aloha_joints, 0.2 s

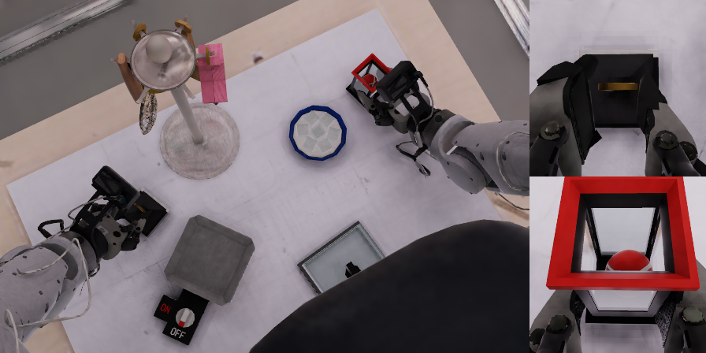R joints -38 -48 -29 -52 5 0 -46, 474 -322 38, 88 28 -38, 31 -95 0, 46. L joints 7 -75 74 -58 -5 -15 34, 448 152 61, 30 -64 -71, -91 -42 0, 23. Camera 195 35 1134, 19 -10 -98, -45 -89 0
[0.127, -1.305, 1.296, -1.005, -0.088, -0.267, 0.598, 0.19, -0.659, -0.845, -0.509, -0.902, 0.086, 0.002, -0.798, 0.39]

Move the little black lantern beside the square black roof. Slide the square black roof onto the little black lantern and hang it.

[-0.005, -1.277, 1.311, -1.148, -0.058, -0.263, 0.599, 0.07, -0.576, -0.744, -0.531, -1.065, 0.031, 0.030, -0.780, 0.27]
